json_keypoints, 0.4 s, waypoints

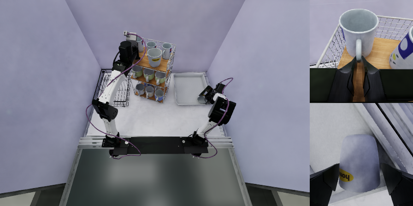R 389 -464 60, 65 -8 -76, -55 -74 -39, 91. L 531 115 454, 98 -20 -9, -20 -98 0, 8. Camera -181 -1 956, 50 0 -87, -1 -100 -1
{"right": {"points": [311.7, -454.4, 151.1, 419.4, -422.6, 81.4, 358.9, -504.9, 38.4]}, "left": {"points": [413.5, 138.9, 464.3, 527.7, 101.0, 453.5, 533.4, 128.4, 453.6]}}

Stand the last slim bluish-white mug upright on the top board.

{"right": {"points": [311.5, -449.9, 145.6, 417.9, -416.6, 74.6, 357.2, -499.4, 31.8]}, "left": {"points": [407.4, 141.5, 463.2, 522.4, 107.5, 452.5, 526.4, 127.1, 452.4]}}
